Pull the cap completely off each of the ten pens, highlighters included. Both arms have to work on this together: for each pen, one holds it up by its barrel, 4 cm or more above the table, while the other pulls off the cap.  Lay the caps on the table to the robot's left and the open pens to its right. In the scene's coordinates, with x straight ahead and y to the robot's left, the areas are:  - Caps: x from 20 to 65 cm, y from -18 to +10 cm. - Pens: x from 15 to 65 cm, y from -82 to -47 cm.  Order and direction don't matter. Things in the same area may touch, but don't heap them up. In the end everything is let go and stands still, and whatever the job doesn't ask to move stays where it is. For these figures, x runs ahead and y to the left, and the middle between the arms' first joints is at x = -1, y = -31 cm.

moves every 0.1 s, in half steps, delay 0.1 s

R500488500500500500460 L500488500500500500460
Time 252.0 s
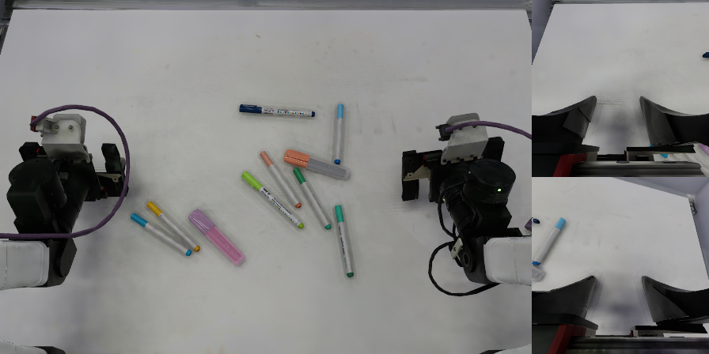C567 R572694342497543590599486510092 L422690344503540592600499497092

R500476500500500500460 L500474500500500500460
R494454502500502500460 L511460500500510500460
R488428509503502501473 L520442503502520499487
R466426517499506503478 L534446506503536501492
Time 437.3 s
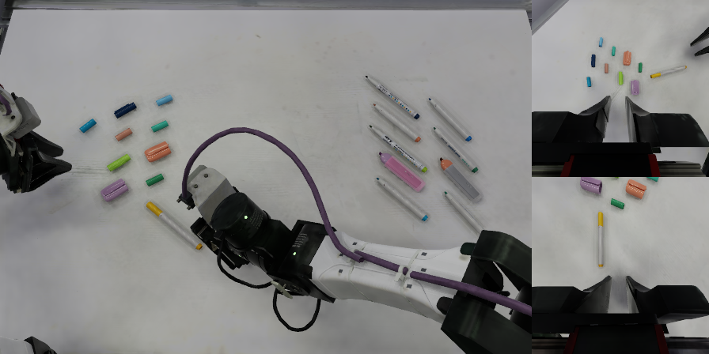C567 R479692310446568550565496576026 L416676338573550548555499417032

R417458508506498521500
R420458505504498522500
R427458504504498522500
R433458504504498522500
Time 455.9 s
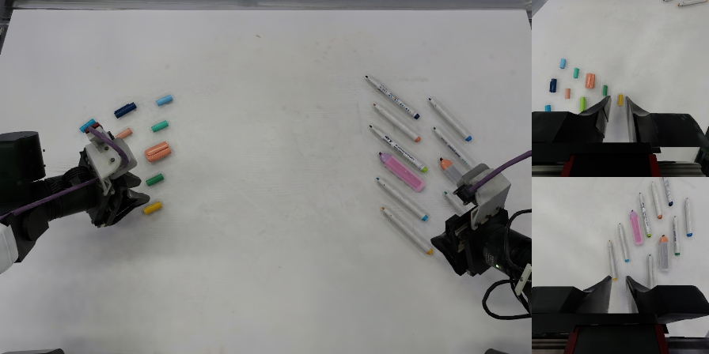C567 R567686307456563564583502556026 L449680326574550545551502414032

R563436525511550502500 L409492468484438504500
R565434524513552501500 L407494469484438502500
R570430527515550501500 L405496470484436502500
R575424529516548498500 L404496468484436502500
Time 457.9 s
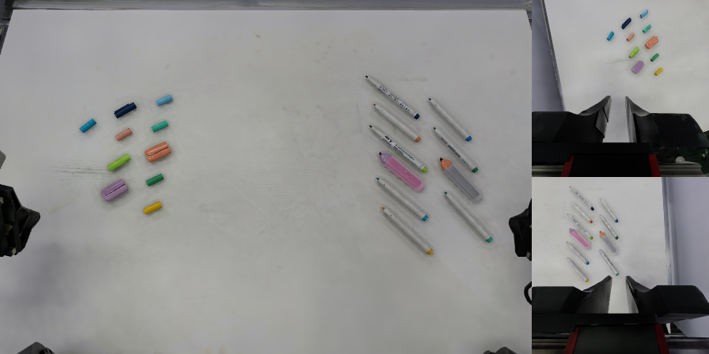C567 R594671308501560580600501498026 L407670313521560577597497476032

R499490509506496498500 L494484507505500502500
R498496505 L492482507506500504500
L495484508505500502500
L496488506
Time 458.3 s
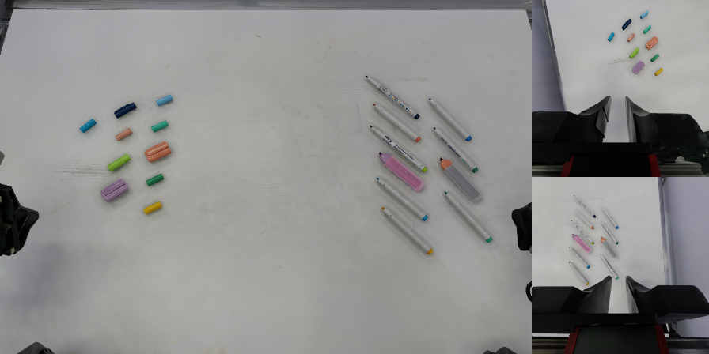C567 R594669310500557582600500499026 L407669313521560577597498476032

L499494503
hold
hold
hold
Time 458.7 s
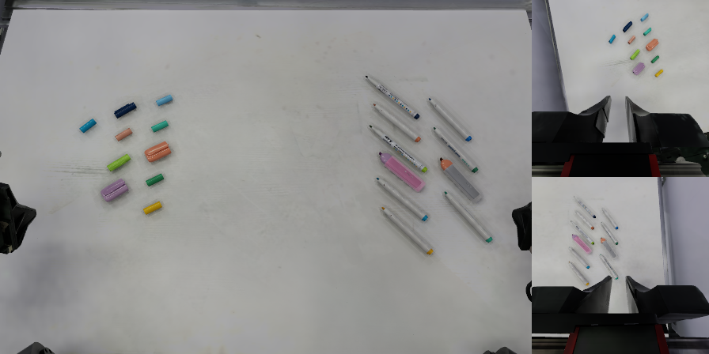C567 R594669310500557582600500500026 L407668314521559578597498476032

hold
hold
hold
hold
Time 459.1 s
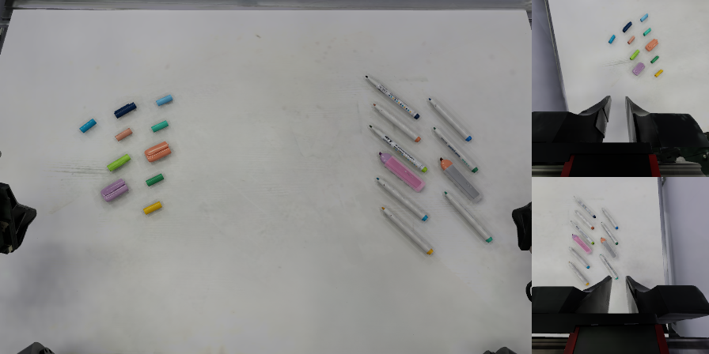C567 R594669310500557582600500500026 L407668314521559578597498476032

hold
hold
hold
hold
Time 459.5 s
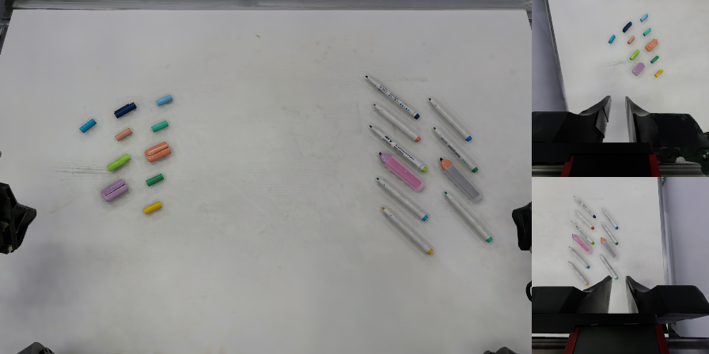C567 R594669310500557582600500500026 L407668314521559578597498476032

hold
hold
hold
hold
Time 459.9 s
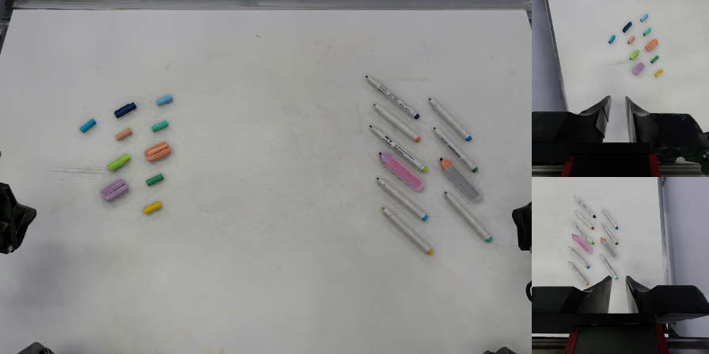C567 R594669310500557582600500500026 L407668314521559578597498476032

done
